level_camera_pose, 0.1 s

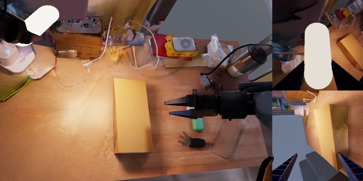R 292 698 206, -86 51 11, 50 86 -6, 103. L -144 562 346, 47 78 42, 82 -21 -53, 60. Camera 871, 23 91 34, 97 -24 0
R573675302414551511550586494103 L464640336547578542582479447060

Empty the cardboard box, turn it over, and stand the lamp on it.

L464639337547577543582480447019
